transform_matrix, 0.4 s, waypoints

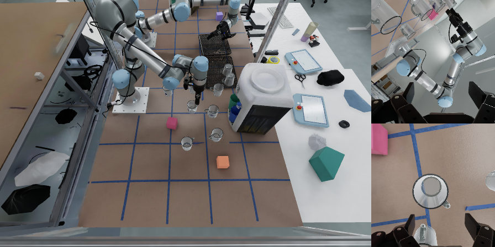R 500 -454 120, -1 0 -100, 15 99 0, 82. L 614 20 259, -64 -77 0, 59 -49 64, 87. Camera 432 -1123 1004, -2 48 -88, 100 0 -2
right matrix: -0.989 0.151 -0.005 0.500 0.151 0.989 0.000 -0.454 0.005 -0.001 -1.000 0.120; gripper: 0.082
left matrix: 0.498 0.590 -0.636 0.614 -0.407 -0.489 -0.772 0.020 -0.766 0.643 -0.003 0.259; gripper: 0.087

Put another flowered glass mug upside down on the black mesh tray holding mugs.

right matrix: -0.979 0.202 -0.005 0.463 0.202 0.979 0.000 -0.465 0.005 -0.001 -1.000 0.111
left matrix: 0.497 0.590 -0.636 0.614 -0.407 -0.489 -0.772 0.019 -0.767 0.642 -0.003 0.259; gripper: 0.088
